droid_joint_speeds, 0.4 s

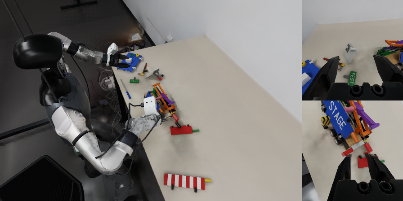R joints -41 -66 36 -17 32 40 32, 344 -132 116, 56 47 -69, 83 -40 40, 26. L joints -15 107 -48 -27 -93 -20 8, 323 230 167, 93 -20 -32, -21 -98 0, 63. Camera 117 -545 792, 26 58 -77, 92 -40 0

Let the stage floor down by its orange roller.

[-0.09, -0.01, 0.35, -0.26, -0.58, -0.08, -0.17, 0.68, 0.00, 0.01, 0.00, -0.01, -0.01, 0.00, 0.00, 0.24]
